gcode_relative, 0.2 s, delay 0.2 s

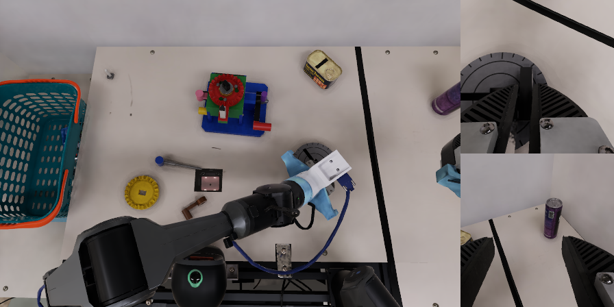R 234 -420 289, 84 -39 -38, -42 -91 1, 68. L 249 -241 48, 38 -59 -71, -84 -54 0, 12. Camera 109 -27 685, 29 1 -96, 1 -100 -1

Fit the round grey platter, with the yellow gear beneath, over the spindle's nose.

T1 G91 G1 X-0.1 Y3.0 Z-0.9 A0.0 B0.0 C0.5 S69.2
T2 G91 G1 X0.7 Y11.2 Z23.0 A-0.3 B-0.1 C0.7 S0.0
